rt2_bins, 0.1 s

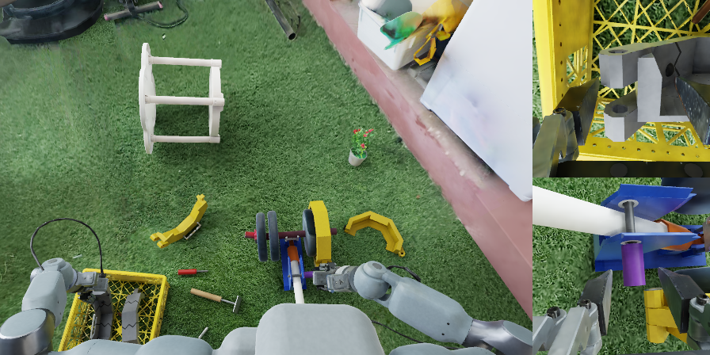R 285 -94 206, 19 42 -89, 96 9 25, 39. L 225 698 119, 0 -1 -100, -100 -8 0, 59. Camera 63 58 1472, 43 2 -90, 3 -100 -1

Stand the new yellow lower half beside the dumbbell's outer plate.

0 128 128 128 128 128 128 155 128 128 128 128 128 128 107
